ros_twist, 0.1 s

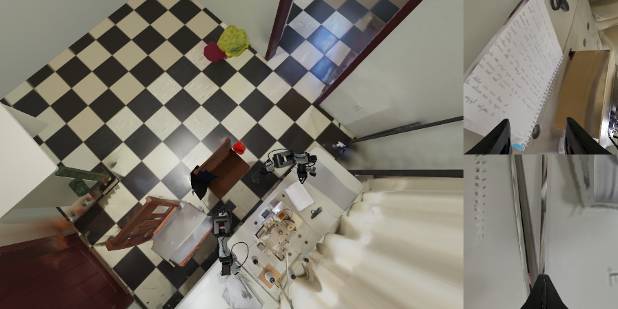R 286 -422 57, 40 -1 -92, -8 -100 -2, 0. L 262 358 101, 65 -52 -56, 29 -51 81, 40. Camera 7 -146 1779, -16 16 -97, 71 70 0

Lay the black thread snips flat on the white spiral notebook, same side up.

right_twist: {linear: {x: 0.002, y: 0.005, z: 0.003}, angular: {x: 0.00, y: -0.02, z: 0.01}}
right_gripper: {position: 0.000}
left_twist: {linear: {x: 0.018, y: 0.009, z: 0.016}, angular: {x: 0.11, y: -0.07, z: -0.09}}
left_gripper: {position: 0.041}
